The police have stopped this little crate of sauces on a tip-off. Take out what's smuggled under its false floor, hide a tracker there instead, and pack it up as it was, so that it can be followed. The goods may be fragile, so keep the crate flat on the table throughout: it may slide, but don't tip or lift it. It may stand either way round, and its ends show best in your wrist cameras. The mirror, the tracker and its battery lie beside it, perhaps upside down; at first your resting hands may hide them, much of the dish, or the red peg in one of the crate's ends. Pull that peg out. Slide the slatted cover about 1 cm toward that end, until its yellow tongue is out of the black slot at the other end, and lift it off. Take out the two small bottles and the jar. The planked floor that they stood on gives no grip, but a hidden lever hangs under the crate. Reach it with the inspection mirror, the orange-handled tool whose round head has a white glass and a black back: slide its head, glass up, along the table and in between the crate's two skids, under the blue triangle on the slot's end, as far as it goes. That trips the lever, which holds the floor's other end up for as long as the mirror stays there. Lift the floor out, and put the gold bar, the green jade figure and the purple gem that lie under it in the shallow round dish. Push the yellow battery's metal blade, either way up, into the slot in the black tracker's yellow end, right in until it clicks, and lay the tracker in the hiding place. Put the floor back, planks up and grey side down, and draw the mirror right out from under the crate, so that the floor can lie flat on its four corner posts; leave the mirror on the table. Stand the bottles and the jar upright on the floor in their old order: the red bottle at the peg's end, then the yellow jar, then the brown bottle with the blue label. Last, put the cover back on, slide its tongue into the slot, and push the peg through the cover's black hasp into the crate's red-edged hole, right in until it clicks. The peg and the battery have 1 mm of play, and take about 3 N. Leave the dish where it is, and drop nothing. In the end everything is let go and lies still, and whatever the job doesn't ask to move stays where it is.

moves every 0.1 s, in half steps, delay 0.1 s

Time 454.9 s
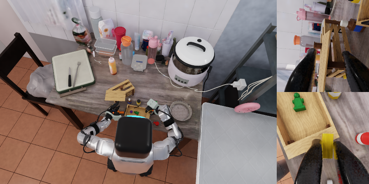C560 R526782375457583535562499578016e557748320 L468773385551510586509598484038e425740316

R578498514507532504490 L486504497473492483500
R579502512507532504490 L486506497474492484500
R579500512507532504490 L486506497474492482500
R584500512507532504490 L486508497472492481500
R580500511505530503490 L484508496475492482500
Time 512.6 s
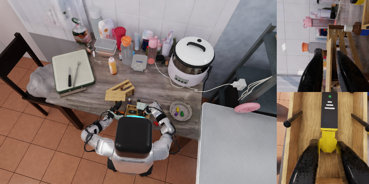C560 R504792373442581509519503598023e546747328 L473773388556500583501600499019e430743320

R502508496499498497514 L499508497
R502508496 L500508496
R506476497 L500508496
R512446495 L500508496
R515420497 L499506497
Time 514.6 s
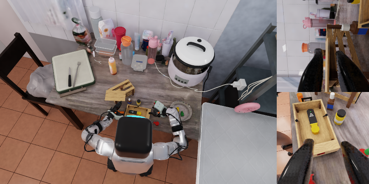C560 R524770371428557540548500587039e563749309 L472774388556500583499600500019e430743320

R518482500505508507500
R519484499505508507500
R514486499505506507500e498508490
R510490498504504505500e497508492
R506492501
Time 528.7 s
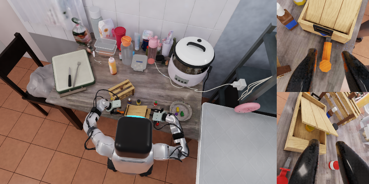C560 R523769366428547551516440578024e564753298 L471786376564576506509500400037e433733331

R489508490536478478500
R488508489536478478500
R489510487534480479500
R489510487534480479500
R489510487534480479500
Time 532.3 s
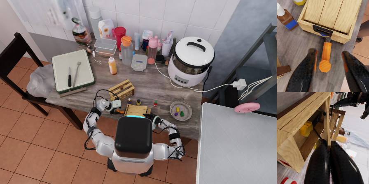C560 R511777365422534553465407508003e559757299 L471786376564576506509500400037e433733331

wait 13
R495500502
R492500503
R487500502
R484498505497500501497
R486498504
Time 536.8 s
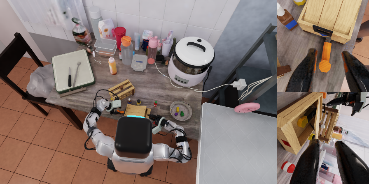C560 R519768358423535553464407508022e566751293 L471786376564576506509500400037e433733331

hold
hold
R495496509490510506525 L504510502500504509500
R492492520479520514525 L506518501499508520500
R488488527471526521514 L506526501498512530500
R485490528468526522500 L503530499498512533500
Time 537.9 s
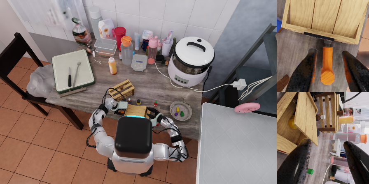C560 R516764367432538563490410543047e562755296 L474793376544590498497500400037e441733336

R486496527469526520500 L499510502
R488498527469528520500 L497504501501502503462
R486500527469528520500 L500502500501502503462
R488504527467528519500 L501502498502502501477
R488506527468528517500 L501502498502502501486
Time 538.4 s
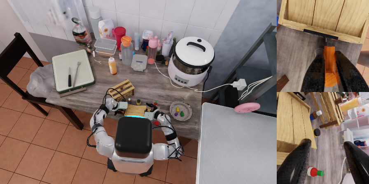C560 R514763373439542567512421561047e557758301 L474794376543590498498499400014e442733336

R490512528468528517500 L501502498500502500486
R490514528470528518500 L501502498499502502486
R491518529471528516500 L488502496500496500490
R493522530469530515500 L477502497500490500490
R493524530469530515500 L466502496498484499490
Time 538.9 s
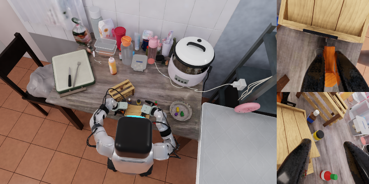C560 R511764379445549567539444573047e549760310 L474794376542591499497500400015e442733336

R491524529469530515500 L461502497498478499490
R491528529469528515500 L458502498500478500490
R491530529469528515500 L455502499500478500490
R492530532470528514500 L445502498500474500490
R494528533470530514500 L436502498500468500490
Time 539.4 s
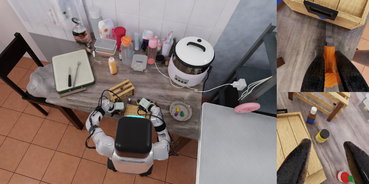C560 R509770385451558565560469574047e541759317 L467794375543590504508500400015e436733333

R492528532470530514500 L430502495498466499490
R491528529469528515500 L430502495498466499490
R492522523476522512500 L436504514500474500490
R492516519482516509500 L444504529499480502490
R491510513488510505500 L461504527499488502521
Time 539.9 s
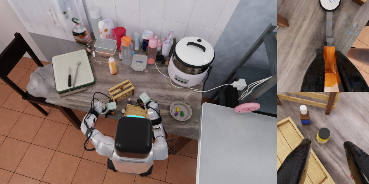C560 R508776391457567561577493563047e534756324 L454794376543590512527500404015e431732329

R489504512492508503500 L471504512499492502522
R490500511495506502500 L481504501499496502517
R490498511 L494500499
R489496508500500500500 L491480500
R487494507 L489462499
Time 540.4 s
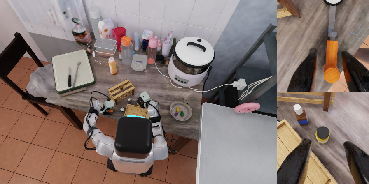C560 R508778392458570558582501557047e531755326 L450795378541590513531500405035e433733331

R487490507504498497500 L491456500
R487488507 L502468501
R487488507 L504474502
R488488505 L499474502
R491494504 L498472504
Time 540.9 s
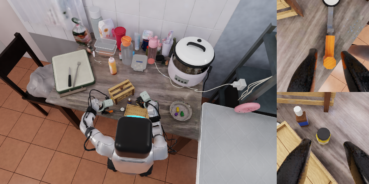C560 R507778393458569559582502557047e531754326 L449789378540591513531500405035e430729329

R495496502 L498476504
L498476504
L498476504
L498476504
L500482504
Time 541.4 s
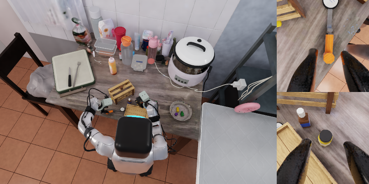C560 R506778393457569558581501558047e530754326 L448785377540591513531500405035e428727329

L500486504
L500490504
L500492504
L500492504
L499492506
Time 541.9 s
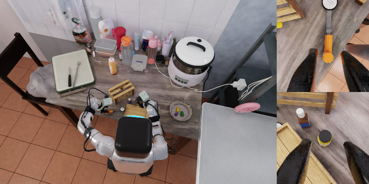C560 R506777393458569559581500558047e530754326 L448784377540591512531499405035e428726328

L500494504
L499496502
hold
hold
hold
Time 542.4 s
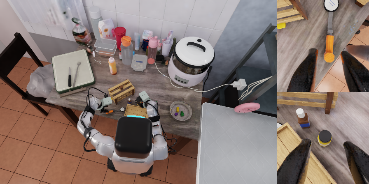C560 R506777393458569559581500558047e530754326 L448783378541590514532500405035e427725328

hold
R496528503 L522494496506488492500
R493556505497500501500 L545486492511478483500
R484566517 L564478491516470479500
R482560526 L573474493518470475500
R479542523 L573476502518468475500
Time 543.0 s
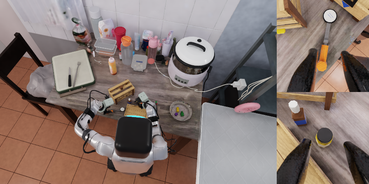C560 R505785395459570559582499558047e528754326 L455781376546585525544503410035e424726325

R484530517 L572480513518468475500
R490518506498500504460 L572486531518468475500
R494510503498500504460 L572492540518470475500
R496504500500500504466 L565498552517470477500
R496504498498500504469 L560504558516470479500
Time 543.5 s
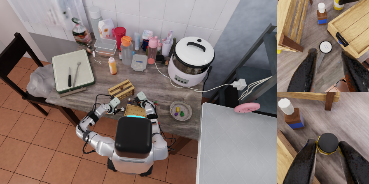C560 R503789398459570559581499558031e526752328 L470779381552572546564503424035e426731324

R496504498498500504469 L538506547512476486500
R496504498499500502469 L532502546513480489500
R496504498 L531500548513480489500
R497484496 L533500540511484488500
R497468496 L518500530509488491500
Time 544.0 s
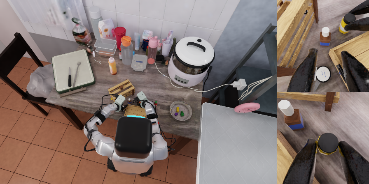C560 R503789398459570559582500558031e526752329 L480781390550563560577500436035e433739327

R499458497 L511496522507492495500
R499468502 L510496515506496497500
R503470504 L509496509
R504470505 L506494505
R504470505 L507494504
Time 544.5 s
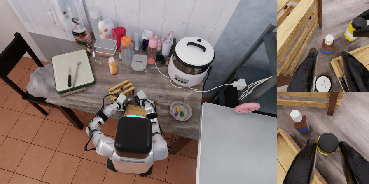C560 R502784397457570557582502558031e526751329 L481781394549560564580499440035e436741328

R504472505 L507494504
R506474505 L509494505
R506474505 L507496504
R506474505 L505498503
R506480505
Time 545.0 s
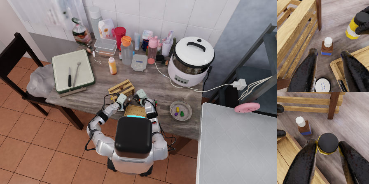C560 R502779397457570557581503558031e527750330 L482781394549559565580500440035e437741329

R506486505
R506490505
R508490506
R506490505
R506490505
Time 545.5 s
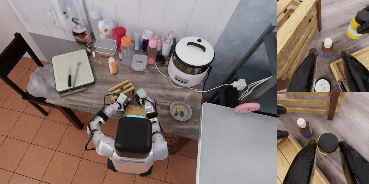C560 R502778397457570557581503558031e527750330 L483781395549558565580500440035e437741329

R504494505
R503496504
hold
hold
hold
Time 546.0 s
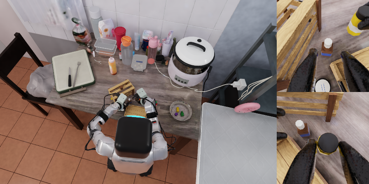C560 R502777398458569558582501558031e527750330 L483781395549558565580500440035e438741329

hold
R496488473500484500490 L512516515500510500500
R492474446500468500490 L525530534500520500500
R490472450500470500490 L519530528499518502500
R481478442500466500490 L502528517498508504500
R479484432497460501490 L499522511
R483498421497454501490 L508514506500502500465
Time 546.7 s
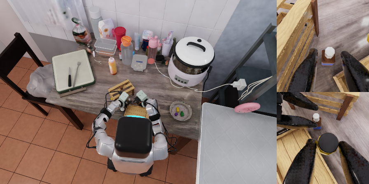C560 R502773389448570549568499573031e533752328 L487785400555558561574500433035e444741333

R477508415496450503490 L500508504499500502465
R477532432497460505490 L498504499499500502478
R483546450500470504490 L501504498499500502487
R489538474500484504490 L501504498500502500487
R494522490501492503490 L502504496500502500487
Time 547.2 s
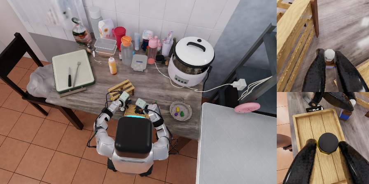C560 R499778375437571532545500589031e540756322 L487786401555558561574500433013e446741334

R500510500 L502478496
R501508498 L499454497
R501504498495502504515 L501434498
R502504496495502504515 L504424500
R502504496495502504513 L504448500
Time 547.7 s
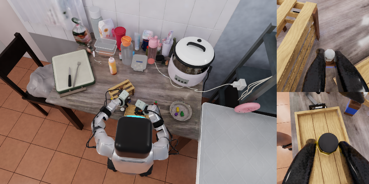C560 R498780375436571531542498591038e541757321 L486779400554559560574501432013e443739334

L504472500
R509486496 L504490502
R518470491 L501490503
R522454489 L501490503
R519448490 L501490503
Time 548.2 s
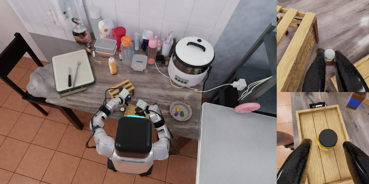C560 R501778374436571530543500590045e542756321 L487775400555559559573501432013e441737334

R538470504503512504500 L498494504
R558496519504524505500 L499496502
R565508527505528507500
R571510533508530506486
R576512536507530508486
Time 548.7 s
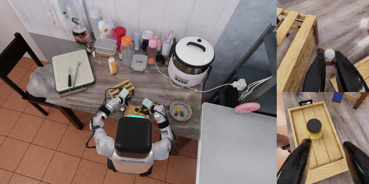C560 R510774376438568539554500584042e546756319 L487774400555558560574500432013e441736334

R573514534508530506492
R574512535508530506500
R574514532505530507500
R570514530505528507500
R549510519504518505500
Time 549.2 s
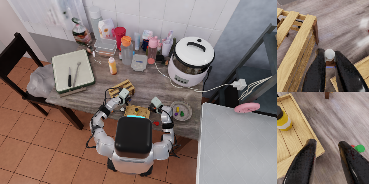C560 R526778383445563555571499571032e548757316 L487774400555558560574500432013e441736334

R540508514503514504500
R535508514503514504500
R535508514503514504500
R530504511504512502500
R525504509502510501500
